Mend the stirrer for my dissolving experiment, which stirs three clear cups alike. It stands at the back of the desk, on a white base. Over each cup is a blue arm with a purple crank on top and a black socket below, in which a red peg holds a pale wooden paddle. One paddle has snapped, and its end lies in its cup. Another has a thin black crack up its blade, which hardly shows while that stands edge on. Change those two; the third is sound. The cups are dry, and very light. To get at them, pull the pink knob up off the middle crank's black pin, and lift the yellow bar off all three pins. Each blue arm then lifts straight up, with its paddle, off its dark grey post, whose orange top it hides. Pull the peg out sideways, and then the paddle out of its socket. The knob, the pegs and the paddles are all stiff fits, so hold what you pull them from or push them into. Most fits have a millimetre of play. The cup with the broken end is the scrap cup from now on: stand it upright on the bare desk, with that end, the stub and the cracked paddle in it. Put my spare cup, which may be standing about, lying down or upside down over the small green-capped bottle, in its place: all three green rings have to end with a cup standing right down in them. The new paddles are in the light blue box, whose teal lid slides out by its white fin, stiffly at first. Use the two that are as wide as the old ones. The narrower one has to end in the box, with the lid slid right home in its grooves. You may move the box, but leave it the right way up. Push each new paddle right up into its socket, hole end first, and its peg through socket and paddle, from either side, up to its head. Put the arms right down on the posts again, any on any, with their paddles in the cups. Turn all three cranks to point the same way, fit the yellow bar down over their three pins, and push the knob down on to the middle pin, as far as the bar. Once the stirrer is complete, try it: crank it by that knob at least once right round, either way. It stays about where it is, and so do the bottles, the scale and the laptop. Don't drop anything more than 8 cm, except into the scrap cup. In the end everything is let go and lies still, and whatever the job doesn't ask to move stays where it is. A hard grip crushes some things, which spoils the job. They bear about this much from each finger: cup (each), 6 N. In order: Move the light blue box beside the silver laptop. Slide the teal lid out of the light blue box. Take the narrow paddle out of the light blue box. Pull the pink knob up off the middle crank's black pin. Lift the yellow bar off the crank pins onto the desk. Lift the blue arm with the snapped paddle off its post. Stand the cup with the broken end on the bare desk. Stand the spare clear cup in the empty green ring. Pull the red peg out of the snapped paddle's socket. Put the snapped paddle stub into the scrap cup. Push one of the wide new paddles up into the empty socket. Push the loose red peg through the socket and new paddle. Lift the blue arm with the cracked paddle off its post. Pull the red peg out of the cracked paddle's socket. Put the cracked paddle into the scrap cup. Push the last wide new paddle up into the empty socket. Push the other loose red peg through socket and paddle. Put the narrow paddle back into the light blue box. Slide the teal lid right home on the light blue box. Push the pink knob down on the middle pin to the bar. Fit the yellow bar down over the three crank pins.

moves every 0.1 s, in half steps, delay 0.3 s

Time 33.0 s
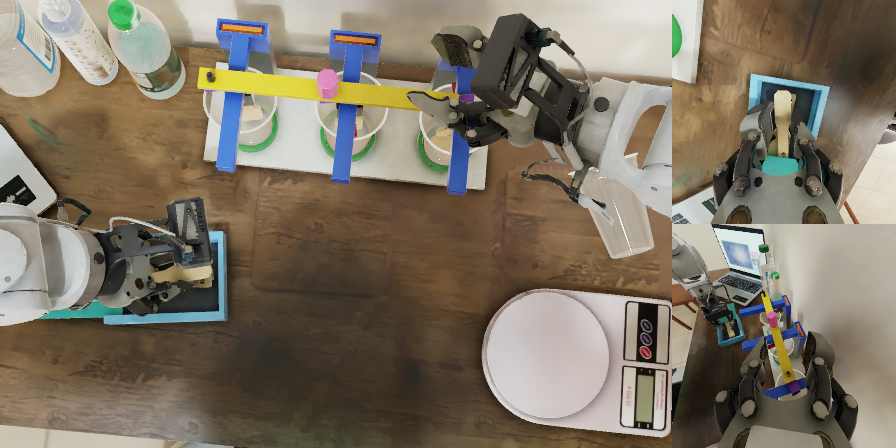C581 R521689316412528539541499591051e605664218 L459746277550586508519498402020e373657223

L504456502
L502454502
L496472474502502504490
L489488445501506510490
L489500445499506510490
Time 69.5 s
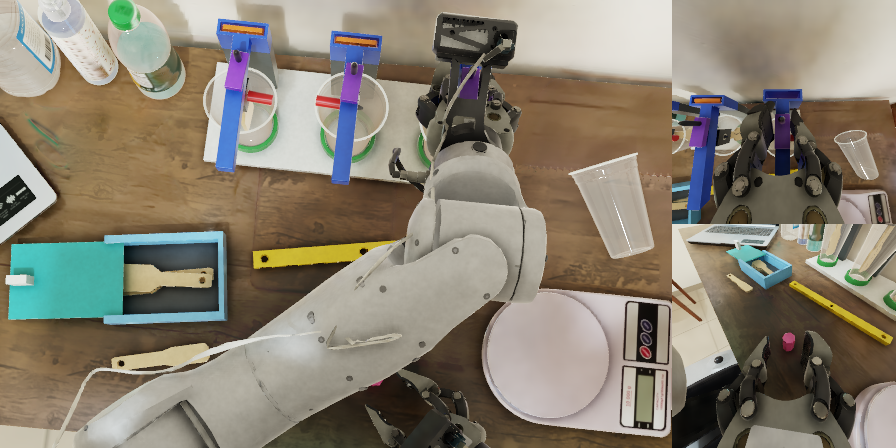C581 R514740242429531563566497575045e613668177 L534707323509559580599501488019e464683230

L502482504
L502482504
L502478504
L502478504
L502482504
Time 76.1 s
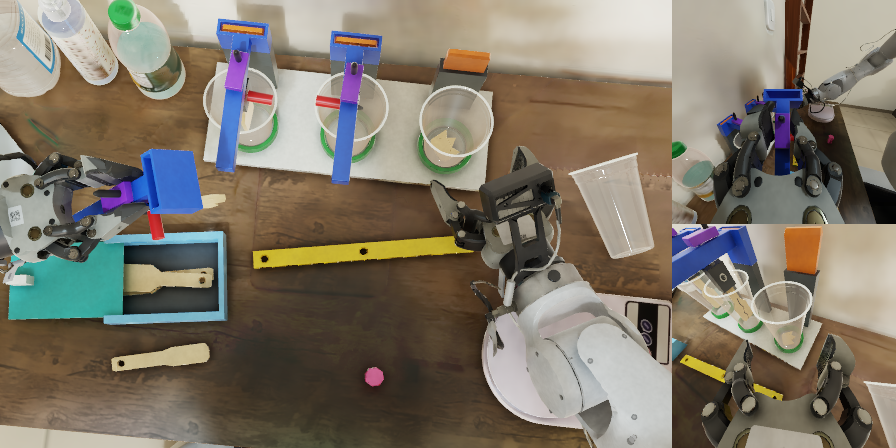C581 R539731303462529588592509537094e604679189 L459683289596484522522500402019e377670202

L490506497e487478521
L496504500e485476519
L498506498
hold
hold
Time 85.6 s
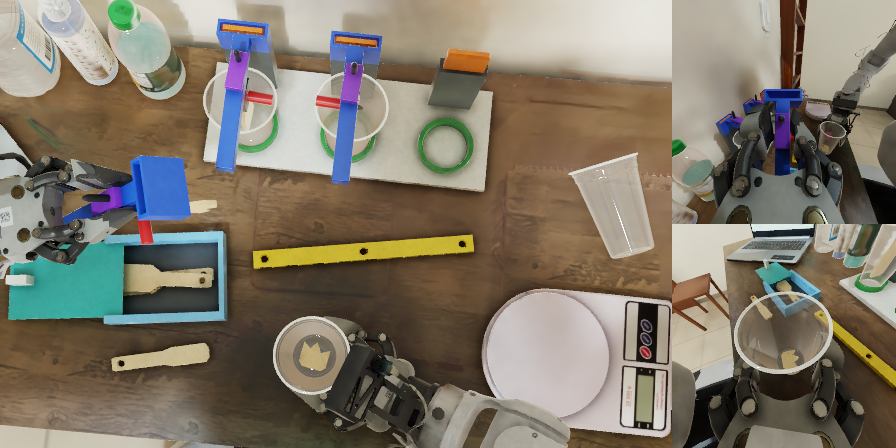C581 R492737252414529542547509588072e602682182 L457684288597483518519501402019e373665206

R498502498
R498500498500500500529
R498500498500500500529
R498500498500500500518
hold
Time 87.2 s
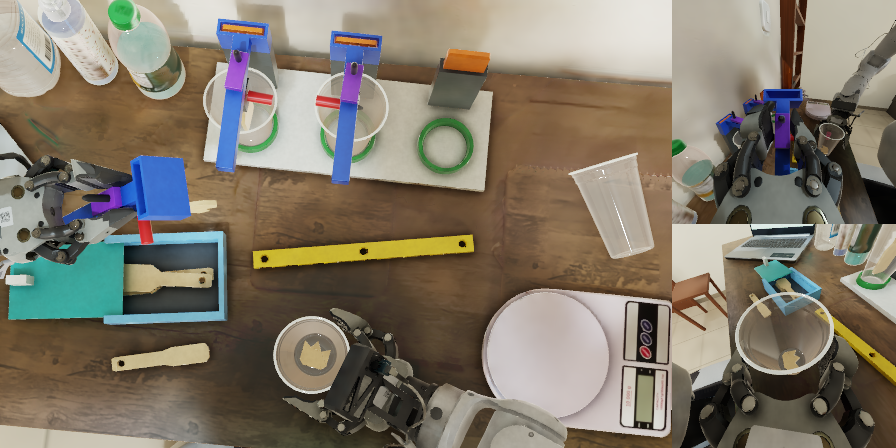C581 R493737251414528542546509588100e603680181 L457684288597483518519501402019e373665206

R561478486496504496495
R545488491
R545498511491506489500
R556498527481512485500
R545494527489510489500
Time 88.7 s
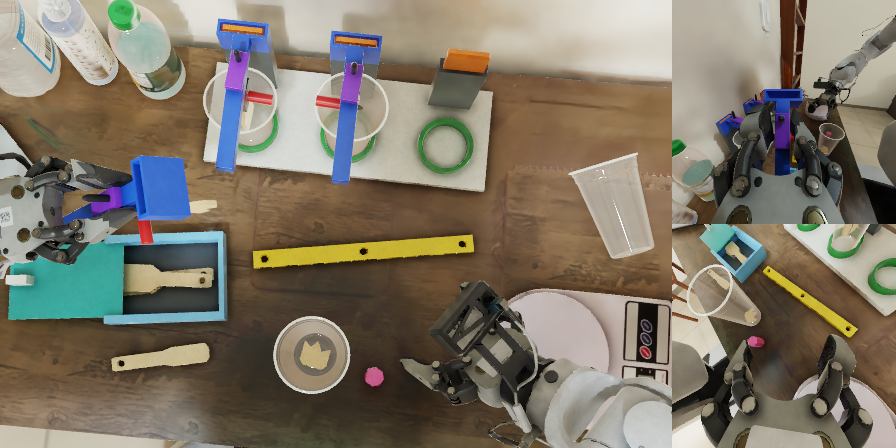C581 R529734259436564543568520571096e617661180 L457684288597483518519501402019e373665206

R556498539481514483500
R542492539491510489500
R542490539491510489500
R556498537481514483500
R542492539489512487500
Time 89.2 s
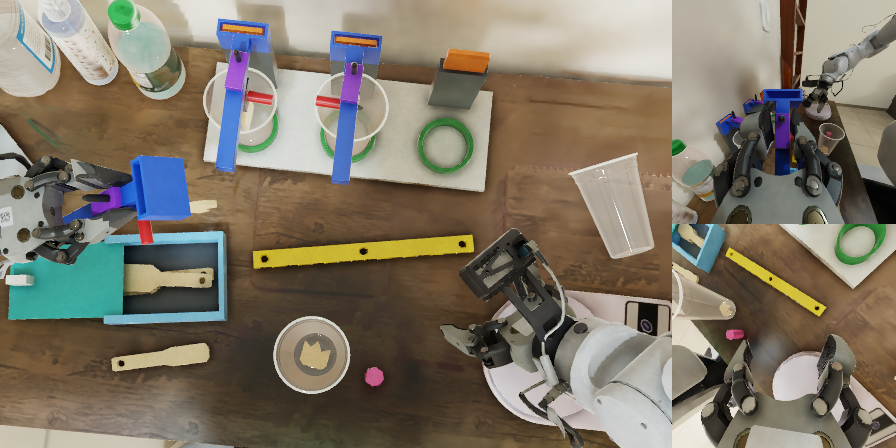C581 R541733268450577539577520560096e617661184 L457684288597483518519501402019e373665206

R540490540489510489500
R554496539481514485500
R542492539489512487500
R538492538489510489500
R554496539483514485500
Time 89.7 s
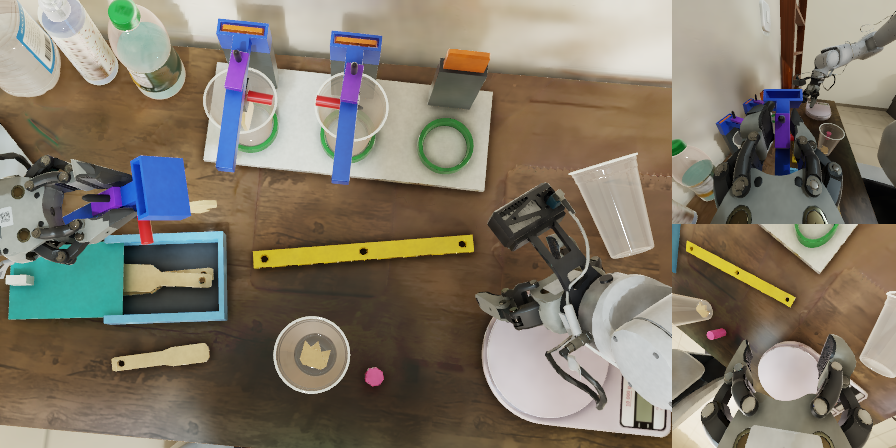C581 R554733274466589529586518548096e615663190 L457684288597483518519501402019e373665206

R540494536489512487500e484514535
R538494536489510487500e484510541
R550496539481512485500
R540494536489510489500
R534494536491510489500
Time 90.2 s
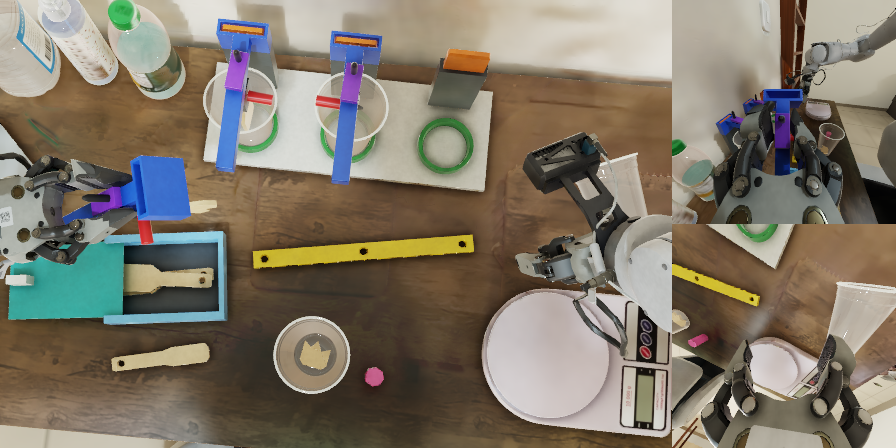C581 R565733281479596519592513537096e612666200 L457684288597483518519501402019e373665206

R542498531485512485500
R540494534487512487500e493472556
R521494523494506494500e504466536
R525494520494504494500
R527496516492506494500
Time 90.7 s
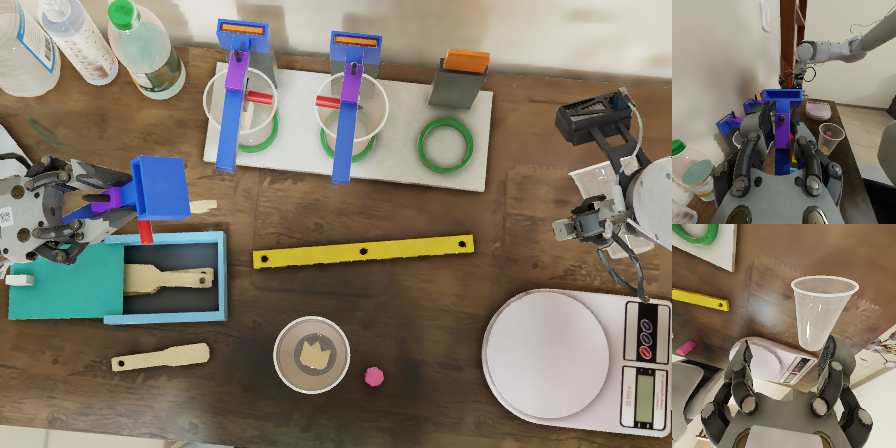C581 R575733288492599507596506526096e608666211 L457684288597483518519501402019e373665206

R521496517494506494500
R517498515494504494500e500472528
R513498513496502496500e502466526
R519494513498502494500
R517494511496504496500
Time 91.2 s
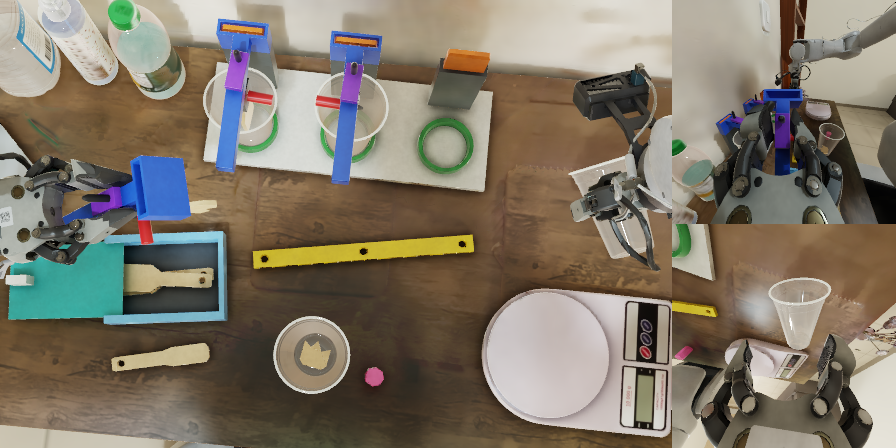C581 R580733291497600501597503522096e607662218 L457684288597483518519501402019e373665206

R512498509
R509498511498502498500e501474518
R510498507498502496500e503468518
R514494507
R508496504
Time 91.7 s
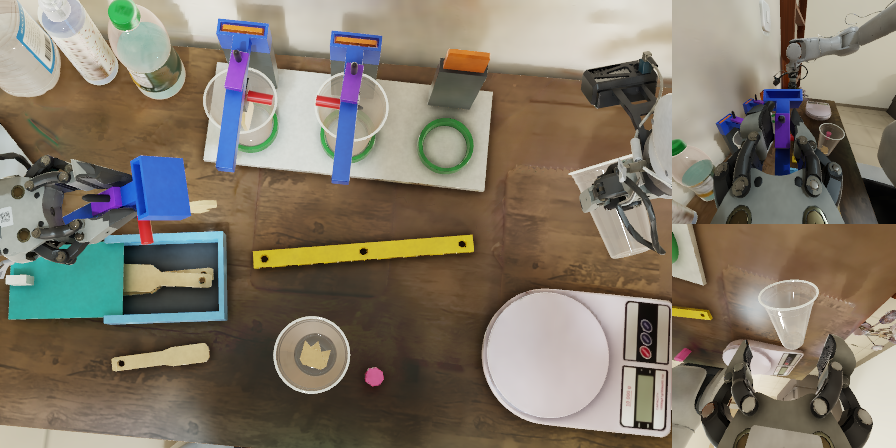C581 R582733293499600498598502520096e606658222 L457684288597483518519501402019e373665206

R504498502
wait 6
R502520498
R502542498500498500500
R500534492
R498532494
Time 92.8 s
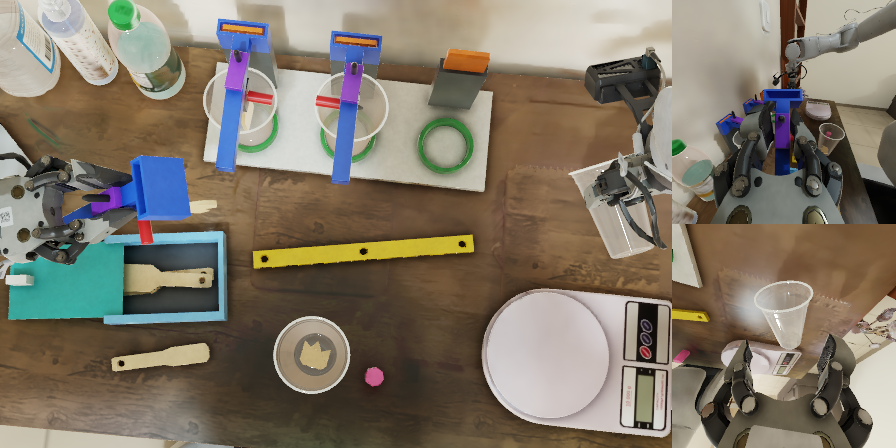C581 R584733295501600499598499520096e607655224 L457684288597483518519501402019e373665206

R498532498e495494510
R496536494e495494512
R502516498
R500512500
R498516502
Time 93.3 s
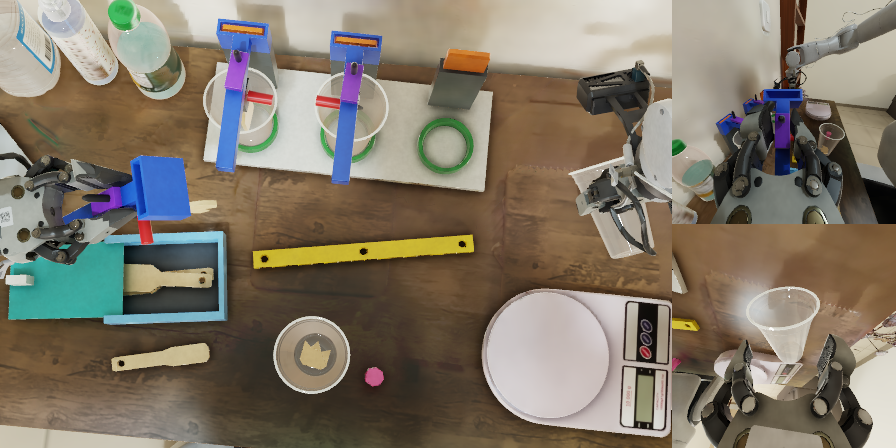C581 R584742294501600498598499520096e606656224 L457684288597483518519501402019e373665206

R498518498
R496518496
R496516496e498492508
R498514496e497490510
R502510500
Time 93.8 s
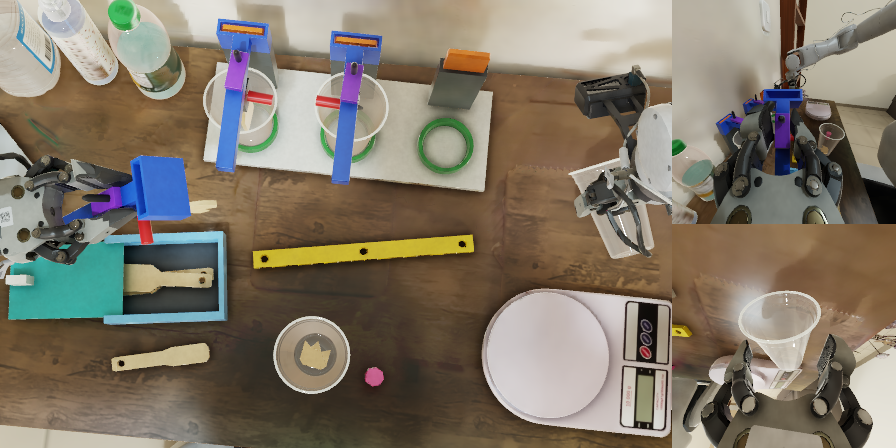C581 R585745294501600498598499520096e605656225 L457684288597483518519501402019e373665206

R500508502
R496506500
R496504498
R496504498498498502495
R498504498498498502495
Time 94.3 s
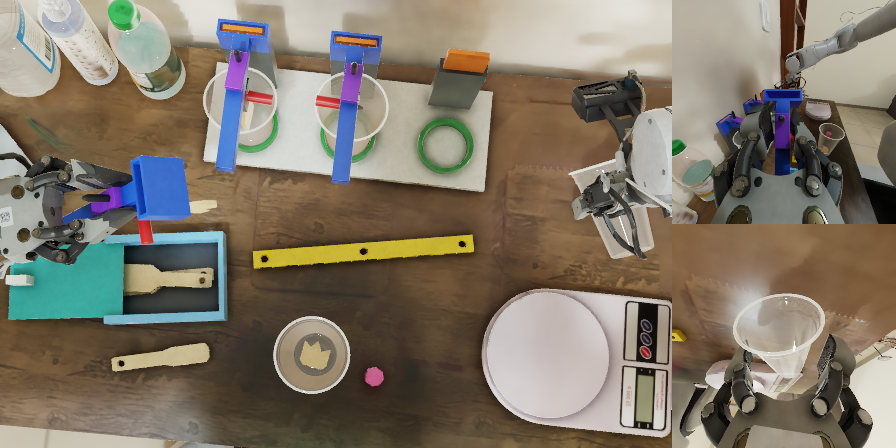C581 R585747294501600498598499520096e604655226 L457684288597483518519501402019e373665206

R498502498500500500495
R498500498500500500495
R500500500500500500495
R502500500500500500495
R502500500500500500495
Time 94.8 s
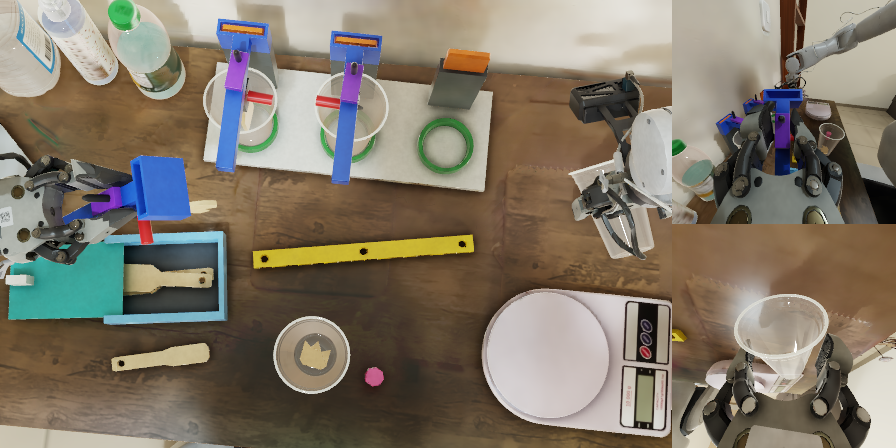C581 R584747294501600498598500521088e604655227 L457684288597483518519501402019e373665206

R500500500500500500495
R500500500500500500495
R500500500500500500495
R500500500500500500495
R500500500500500500495
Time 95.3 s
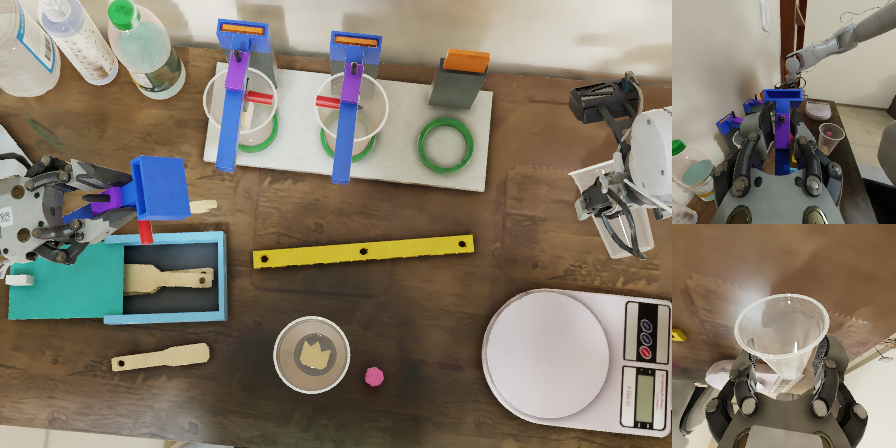C581 R584748293501600498598500521080e604655226 L457684288597483518519501402019e373665206

R500500500500500500495
hold
hold
hold
hold
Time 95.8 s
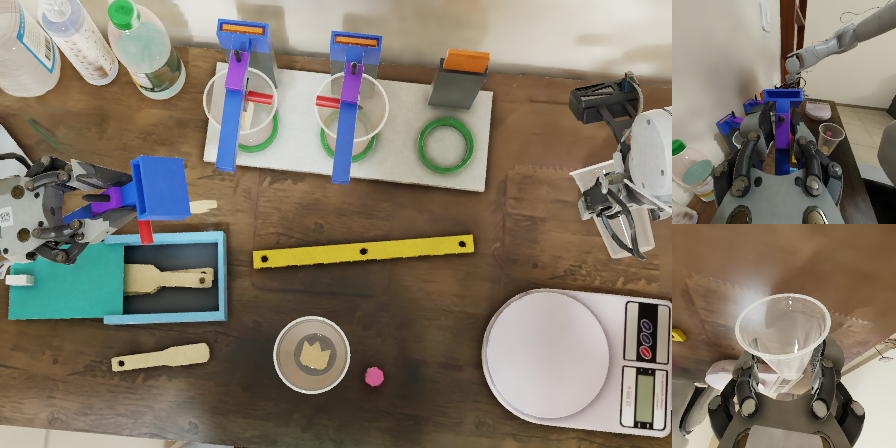C581 R584748293501600498598500521073e605655226 L457684288597483518519501402019e373665206

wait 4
R500470500
R500440500
R502452508
R502480508
hold
hold
hold
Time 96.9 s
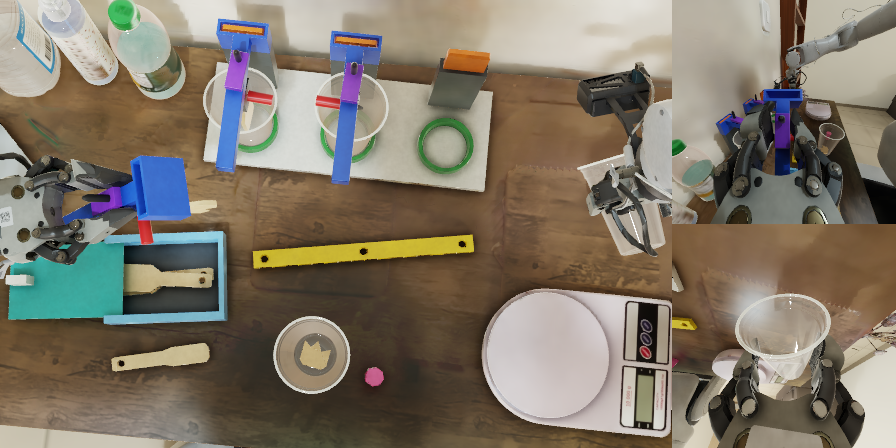C581 R585740293501600497598500521073e606653225 L457684288597483518519501402019e373665206

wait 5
R488484501508502500500
R478468505516502503500
R467472512528502506500
R461482514536506506500
R454492503536504508500
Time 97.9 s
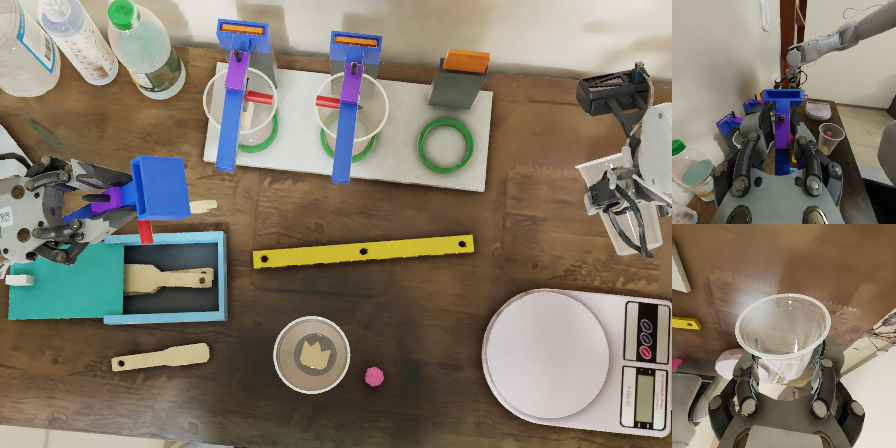C581 R582737294500600503598500520073e608652223 L457684288597483518519501402019e373665206

R452494503536504508500
R454494503536506506500
R452494503536504506500
R450496503536504508500
R450496503536504508500
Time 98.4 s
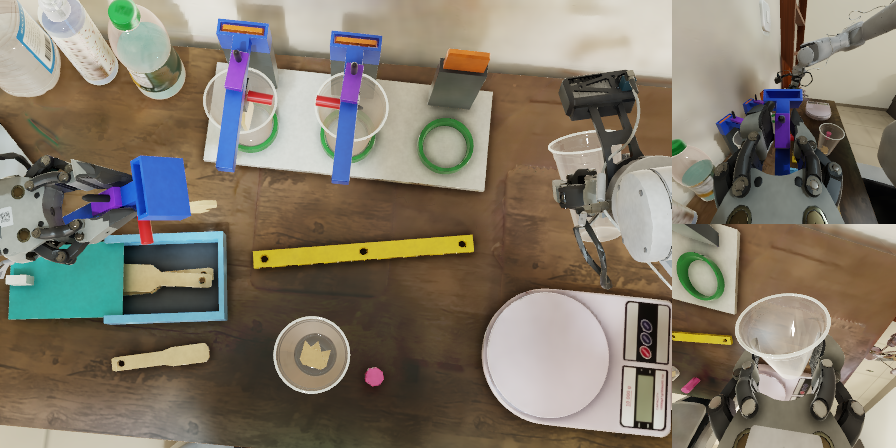C581 R570733298495593537599499514073e614653213 L457684288597483518519501402019e373665206

R452496501536504506500
R450496501536504508500
R448498501536504508500
R448498503536506508500
R446498501534504508500e471560478
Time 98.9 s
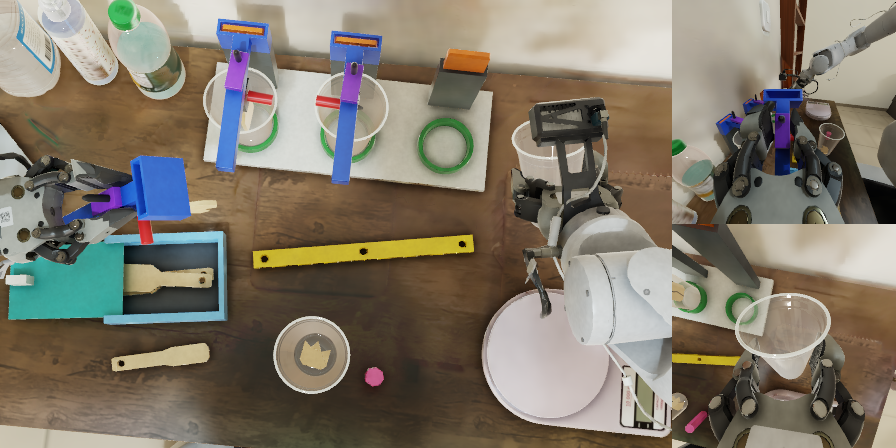C581 R558731301492573568599501510073e614660206 L457684288597483518519501402019e373665206

R446498503534504508500e465564476
R446500503533506510500
R446502503536506508500
R450500505534506508500
R451504507532504508500
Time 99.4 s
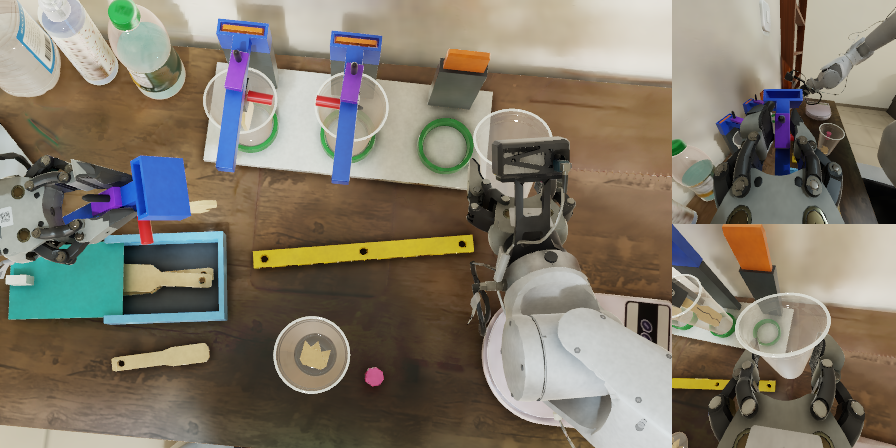C581 R546728304492545589600505506073e607672201 L457684288597483518519501402019e373665206

R461502522526504506500
R470508530518504505500e444546497
R483502521512502505500e462530494
R495508518
R501508524
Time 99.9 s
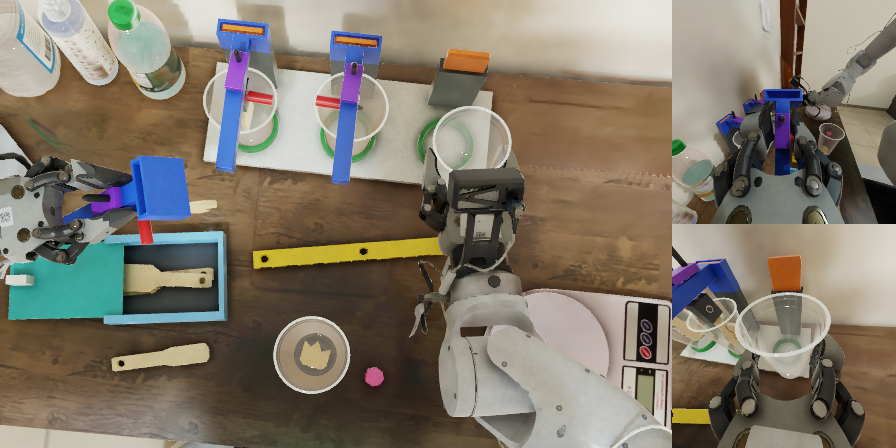C581 R535727309493519598600508505073e596684200 L457684288597483518519501402019e373665206

R502502528
R501500524
R501500520
R501500516e486508499
R501500514e486510497
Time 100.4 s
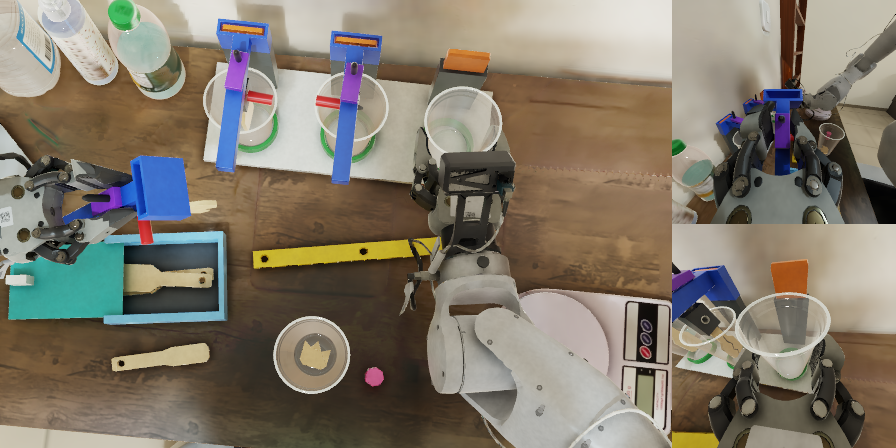C581 R535728314494518598599510504073e591687201 L457684288597483518519501402019e373665206

R502508506
R500512502
R500514500
R500510500
R500506500
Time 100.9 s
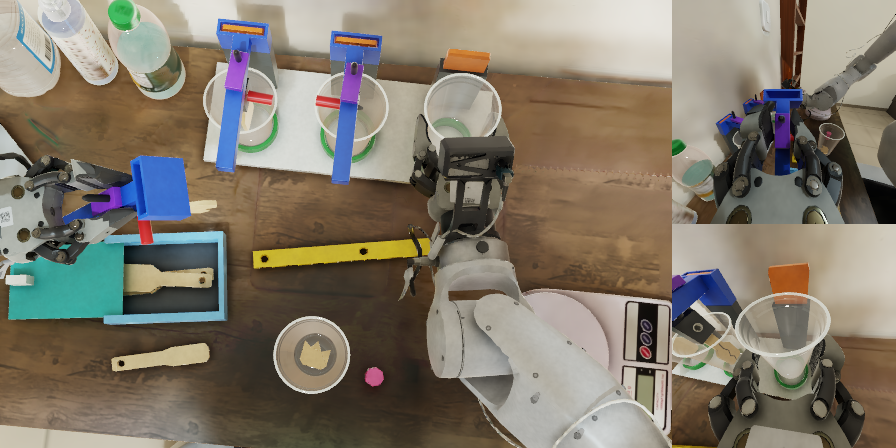C581 R535729317494517598599510504073e589688202 L457684288597483518519501402019e373665206

hold
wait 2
R500504498
R500506494502502498500
R500508494
R498512494
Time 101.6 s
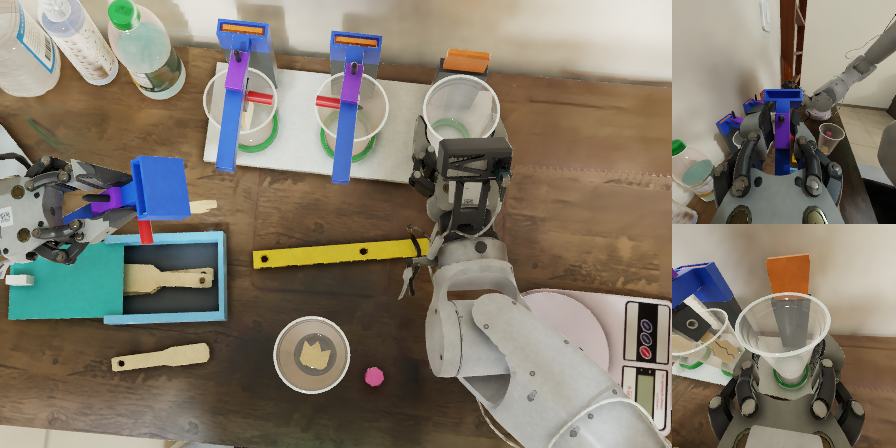C581 R535730317494517598599510504073e588689202 L457684288597483518519501402019e373665206

R498514496
R498516498
R498514498
R498514498
R498512498
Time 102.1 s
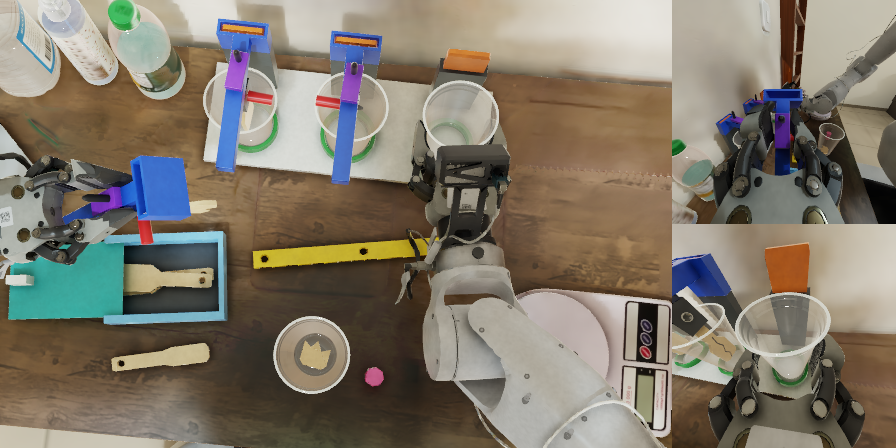C581 R535733316495516599600509503073e587690202 L457684288597483518519501402019e373665206

R498512498
R498512498
R498510498
R498506498
hold
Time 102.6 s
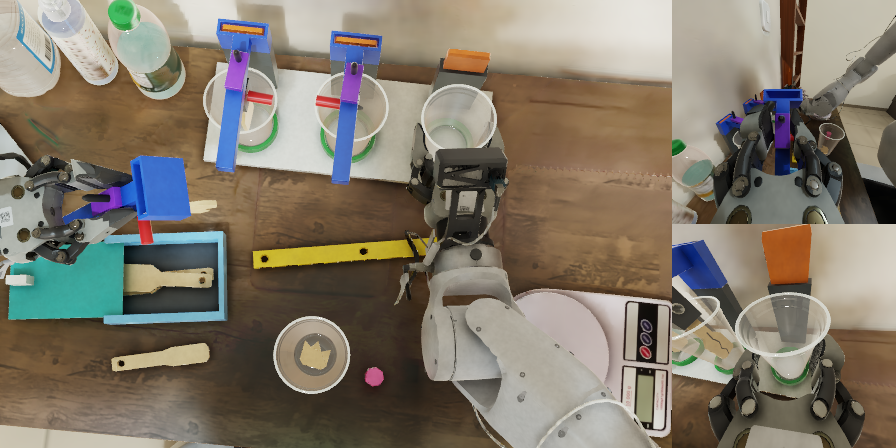C581 R535735316495516599600509504073e586690202 L457684288597483518519501402019e373665206

R500502498502500500522
R500502498502500500522
R500504500500500500514
hold
hold
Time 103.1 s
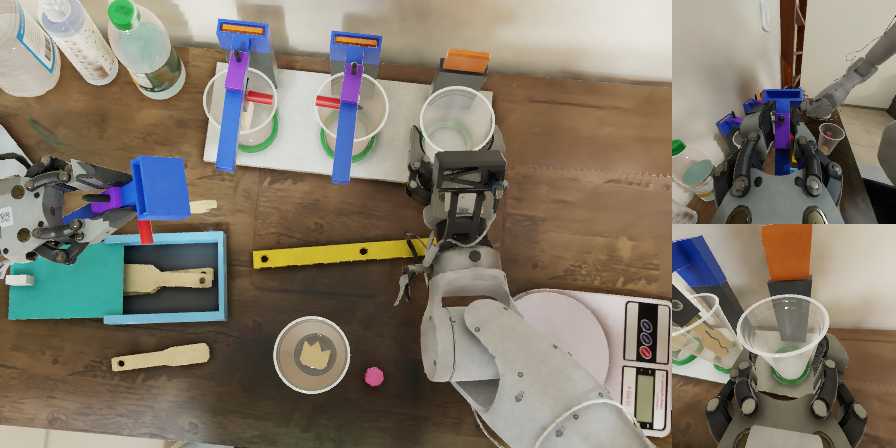C581 R535736316495516599600509504092e586691201 L457684288597483518519501402019e373665206

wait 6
R502492470
R503486442
R503496452 Le487476517
R499496452496496502460 Le483468523
R500486440496496504460 L502502496
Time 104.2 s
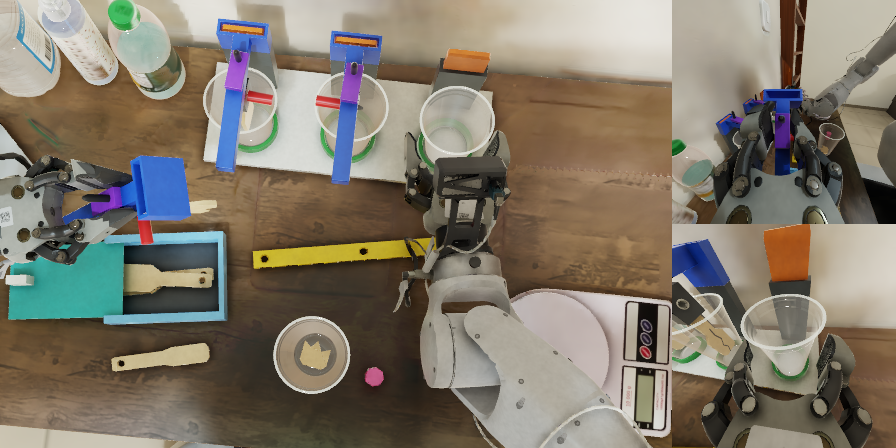C581 R535734311495515599600509503094e587690198 L457684288597483518519501402019e373664207

R494486438489490513460e535484450
R487484445485486523463e539478454
R489476455484486527475 Le484468525
R486476459482482527489 Le484464527
R486474461482482527500
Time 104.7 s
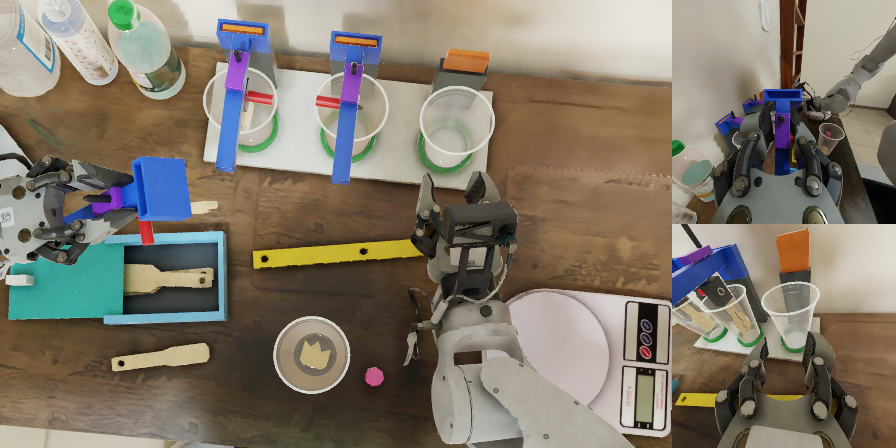C581 R533730298487520597598520509036e596686190 L457684288597483518518501402019e371661209

R488474461482482527500
R486476459482482527500
R488476461482482527500 Le491476519
R486476461482482527500 Le491474521
R486474461482484527500
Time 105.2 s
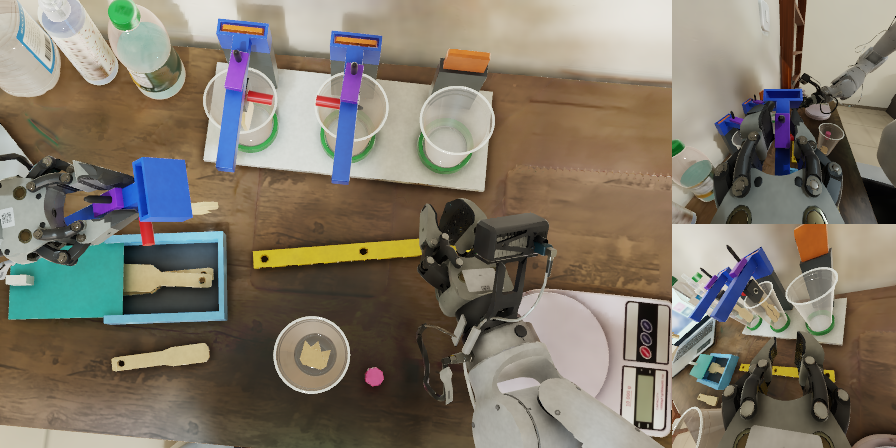C581 R528724288464529589586547520025e605678183 L458684288597483518518501402019e370657211

R486476461482484527500e521470479
R486476461484482527500
R486476461482482527500
R486478461482482525500
R488480467485484523500 L525502487e497490510
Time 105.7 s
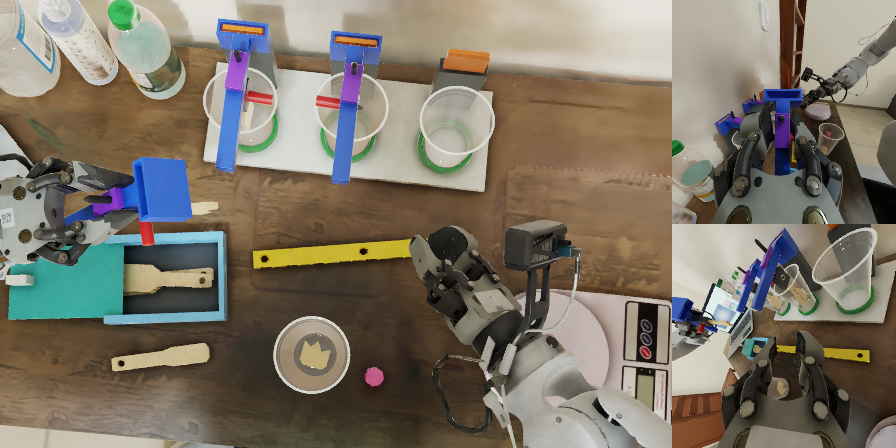C581 R523717278442529576566572523025e612670180 L457684288597483518518501402019e369655213

R490484471487488519500 L552504475e500496508
R492486473489488517500 L566506464
R490486471489488517500 L566502464
R492486473487488517500 L566504464
R490486473487488517500 L564504464
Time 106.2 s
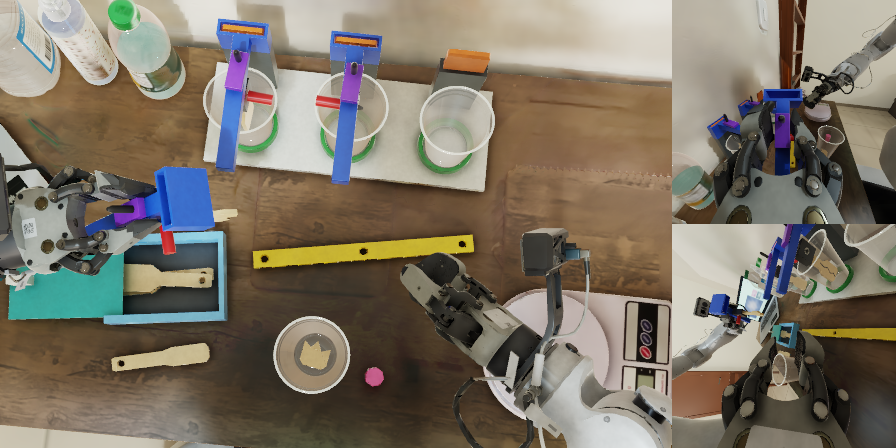C581 R519711270426523563545587521025e615664179 L466685284597484518519501402019e369655214

R491486475489488517500 L566504464
R491484475489488519500 L566504464
R491484477487488517500 L566504464
R489486477489488517500 L564504464
R489484477489490517500 L564504464
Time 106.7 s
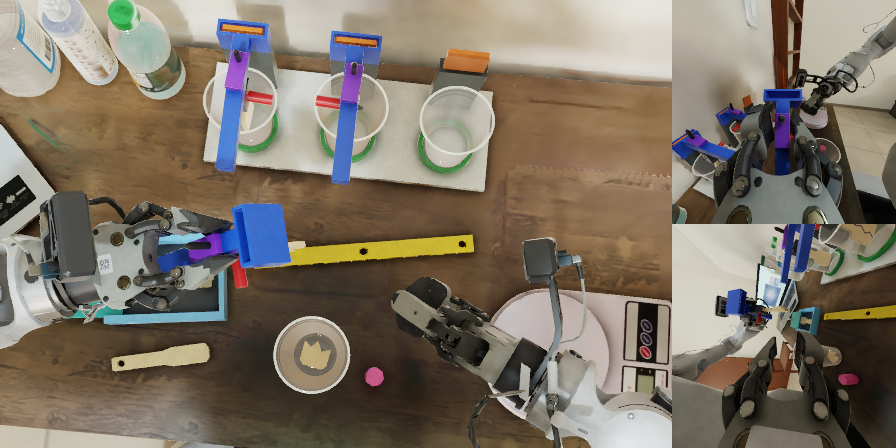C581 R516706263416516552527595515025e616662178 L482686276597483519519501402019e372661213

R489488477489490517500 L560504467e527542484
R493490484493492512500 L539500476e521532485
R489490481491490514500 L515498491
R483484477487488519500
R487488481489490515500
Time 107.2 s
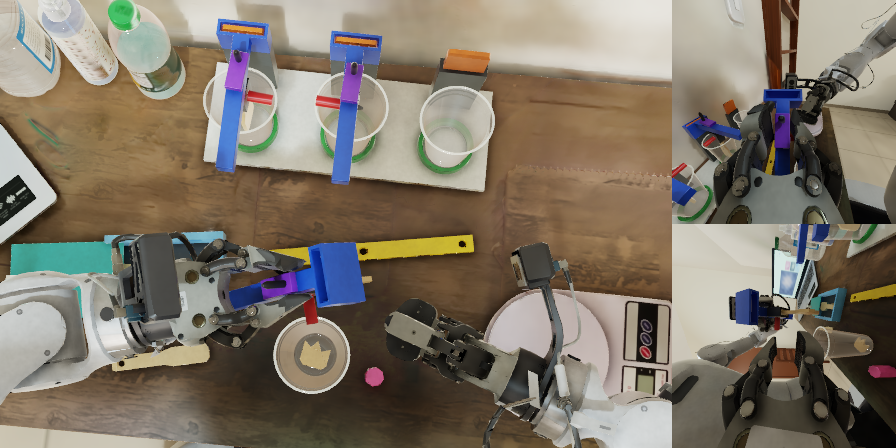C581 R513702258410507543512599508025e616662179 L497687268597483518518501402019e377668211

R484492493496494508500
R482496501e486522497
R480498501498498502500e486522495
R484498501
R486498499498500504500
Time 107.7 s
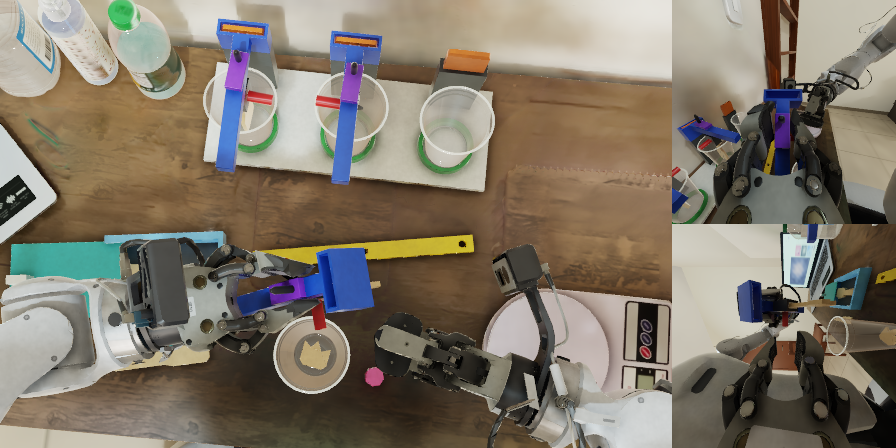C581 R509700255407501536501600502025e615665179 L497687268597483518518501402019e377670210

R488498499
R488500499
R488500499498498502500
R490500499
R496500500
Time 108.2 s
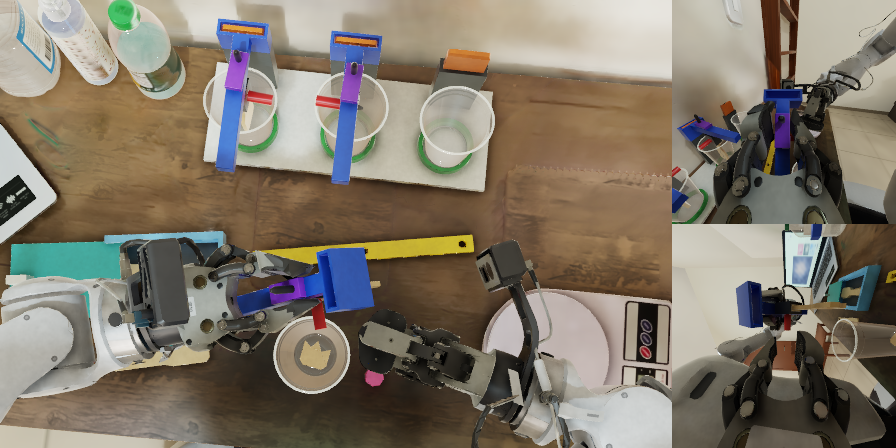C581 R506699255407499536499600501025e613668179 L497687268597483518518501402019e377670210

hold
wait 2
R488502501
R478502505
R476500507
R486500505
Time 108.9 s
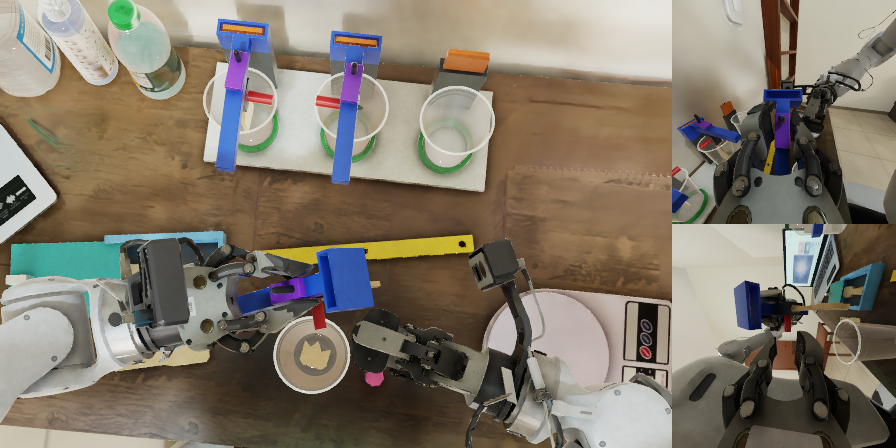C581 R504699256407499536499600500025e612670180 L497687268597483518518501402019e377670210

R490500503
R490502503
R488502503
R488502503
R488500503
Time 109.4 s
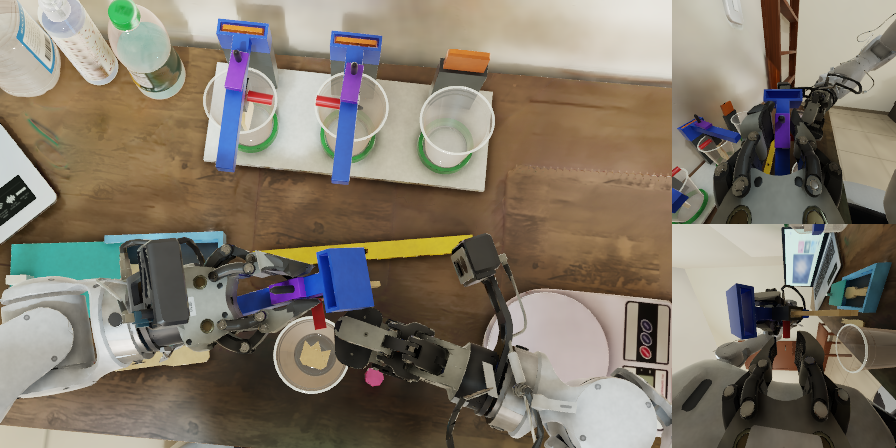C581 R500699257407498535498600500025e609673181 L497687268597483518518501402019e377670210

R488500503
R492500502
R496500502500500502475
R500502500500500500475
R500502500500500500488
